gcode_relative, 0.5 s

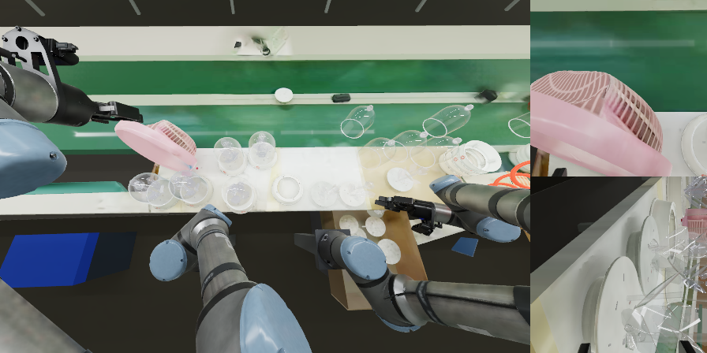R 200 -509 70, 33 88 -35, 13 32 94, 57. L 370 373 418, 46 1 -89, 1 -100 -1, 88. Camera 87 7 766, 32 -1 -95, -2 -100 1

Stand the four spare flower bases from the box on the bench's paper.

T1 G91 G1 X-118.4 Y-32.8 Z-70.3 A-8.9 B21.0 C-13.2 S58.2
